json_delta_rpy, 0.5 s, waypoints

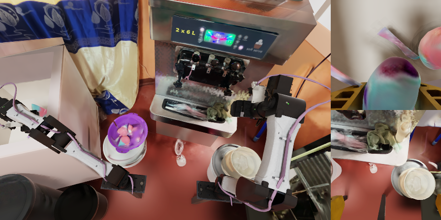R 272 -277 314, 49 -1 -87, -1 -100 1, 94. L 227 741 76, 18 26 -95, 92 31 26, 46. Camera -118 39 890, 53 3 -85, 9 -100 2

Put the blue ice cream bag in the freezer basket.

{"right": {"position": {"x": -0.1, "y": 0.0, "z": 0.1}}, "left": {"position": {"x": 11.2, "y": 13.3, "z": -46.0}, "rotation": {"roll": -1.9, "pitch": -1.2, "yaw": 0.0}, "grip": 0.02}}
